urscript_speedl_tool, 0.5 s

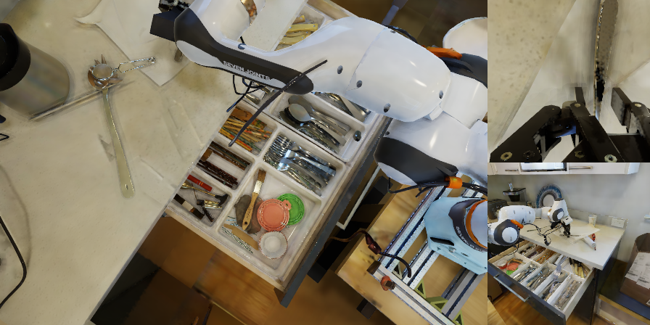R -138 729 470, -21 96 18, -94 -25 22, 34. Camera 749, 1 99 16, 100 -1 0

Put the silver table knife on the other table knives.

speedl(in_tool([0.000, 0.000, 0.000, 0.01, 0.00, 0.01]), a=5)
rq_move(254)
